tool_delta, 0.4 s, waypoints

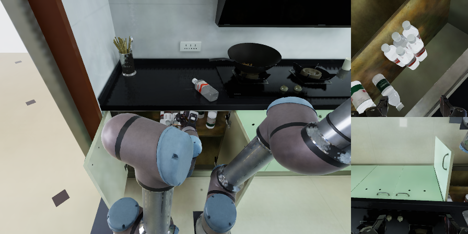R 539 186 411, 10 87 49, -99 10 3, 88. L 61 655 724, -3 36 93, -68 -69 24, 80. Camera 583, 1 66 75, 100 -1 0

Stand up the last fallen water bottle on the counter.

R500500500500500500501 L396564477505539450500
